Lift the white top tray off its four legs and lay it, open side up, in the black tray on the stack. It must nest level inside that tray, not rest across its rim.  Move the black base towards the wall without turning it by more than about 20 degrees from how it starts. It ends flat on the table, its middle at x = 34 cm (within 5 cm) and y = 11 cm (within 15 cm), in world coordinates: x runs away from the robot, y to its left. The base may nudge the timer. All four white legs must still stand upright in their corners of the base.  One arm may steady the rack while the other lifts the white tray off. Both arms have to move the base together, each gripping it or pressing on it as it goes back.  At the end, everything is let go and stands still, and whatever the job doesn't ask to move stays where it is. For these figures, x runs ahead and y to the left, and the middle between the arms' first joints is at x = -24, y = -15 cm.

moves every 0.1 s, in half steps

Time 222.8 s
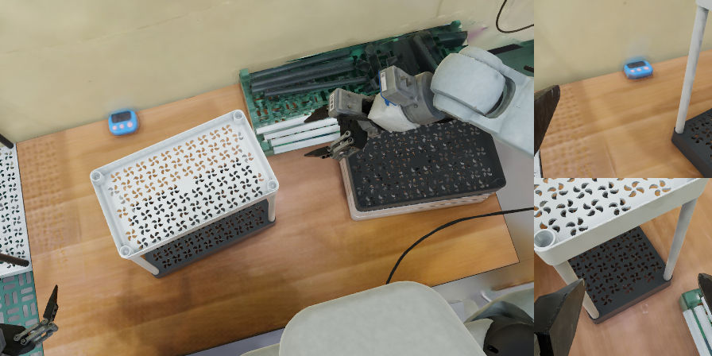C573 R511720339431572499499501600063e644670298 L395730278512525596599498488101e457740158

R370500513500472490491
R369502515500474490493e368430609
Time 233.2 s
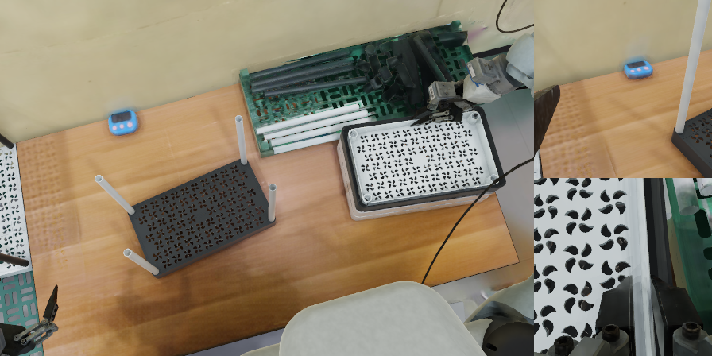C573 R581781373444582491485501599010e638670305 L395730278512525596599498488101e457740158

R502490499
R500472498500500500505
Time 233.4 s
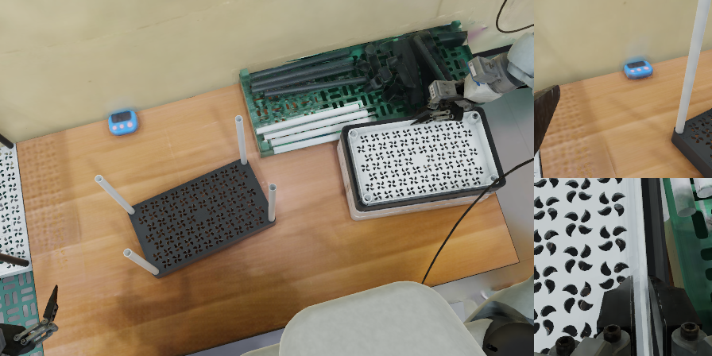C573 R581779373444582491485501599010e639669304 L395730278512525596599498488101e457740158

R500456498
R498448500500500500515
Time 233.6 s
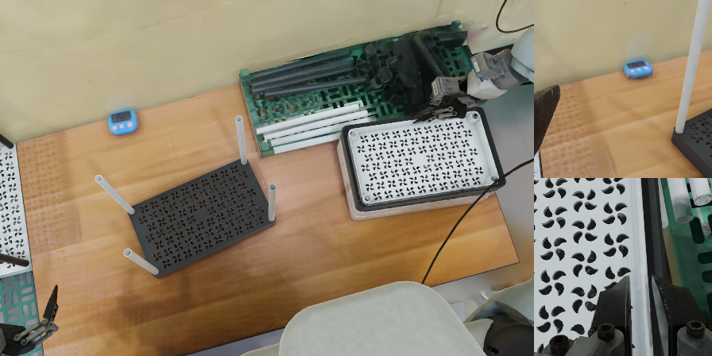C573 R581775373444582491485501599015e640668303 L395730278512525596599498488101e457740158

R498450500500500500513
R499470498500500500509
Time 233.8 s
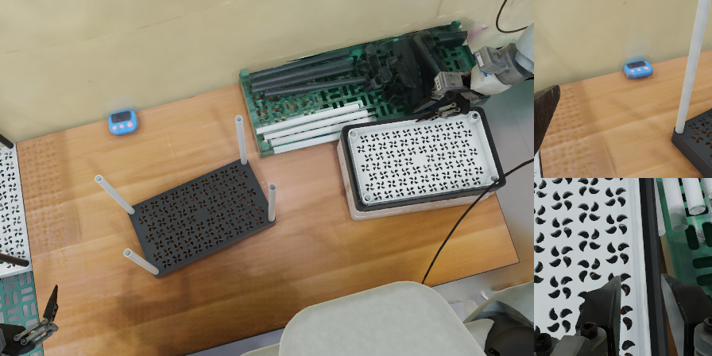C573 R581771373444582491485501599024e641667302 L395730278512525596599498488101e457740158

R499490498
R501500496
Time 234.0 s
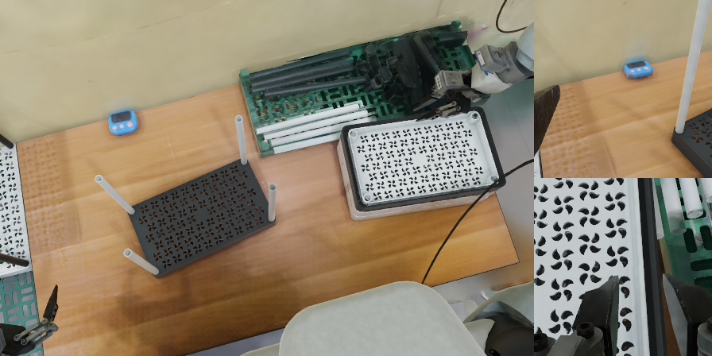C573 R581770373444582491485501599026e641666301 L395730278512525596599498488101e457740158

hold
hold
R484500490500498500500 L509512498498500500500
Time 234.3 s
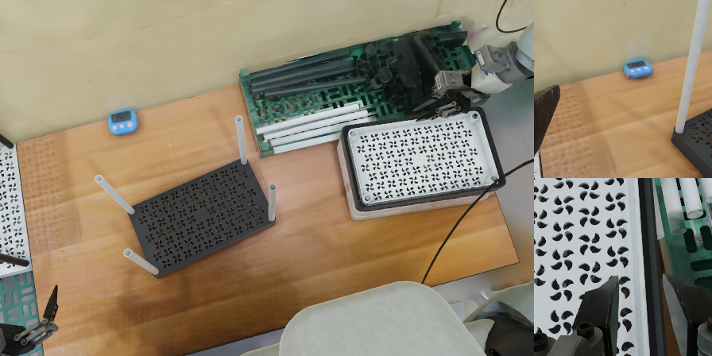C573 R581770373444582491485501599026e641666301 L395731278512525596599498488101e457740158

R469498483500496502500 L516524493496502501500
R437496469500492502505 L529546488491502502494e522472468
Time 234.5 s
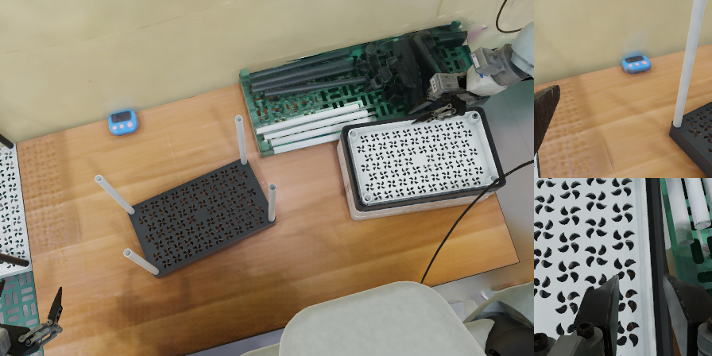C573 R577770371444582490484501599026e641666301 L397734277512527595599499488101e459739157

R418494463500490502505 L540560487487504501494e527464461
R392494450500486502507 L554580482484506500490
